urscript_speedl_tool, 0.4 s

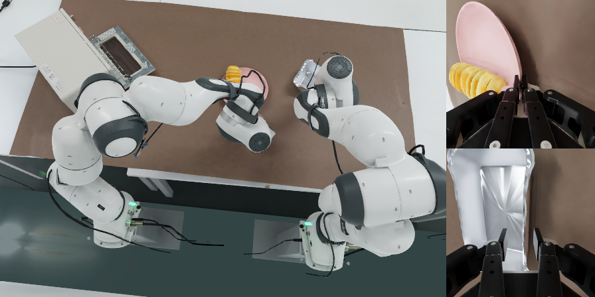R 393 1069 608, 17 93 31, -48 36 -80, 35. L 108 1139 559, -5 73 68, 5 68 -73, 6. Camera 1166, 1 95 32, 100 -1 0

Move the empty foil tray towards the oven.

speedl(in_tool([0.000, 0.028, 0.103, 0.00, 0.00, 0.00]), a=5) # right
rq_move(156) # right
speedl(in_tool([0.000, 0.000, 0.000, 0.00, 0.00, 0.00]), a=5) # left
rq_move(255) # left
